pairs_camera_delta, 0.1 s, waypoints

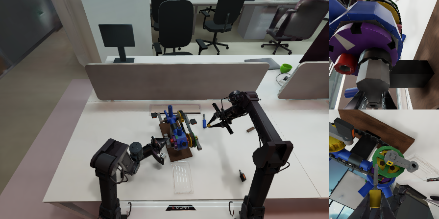R 234 81 822, -68 50 54, 44 86 -24, 13. L 16 169 879, 84 -37 39, -2 71 71, 17. Camera 890, 0 -67 -74

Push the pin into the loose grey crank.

R: position x=-34 y=+9 z=-9 rotation rx=-13.6 ry=+3.4 rz=+6.7 grip=-13 | L: position x=+2 y=+2 z=-2 rotation rx=+1.0 ry=+1.1 rz=+0.5 grip=-17
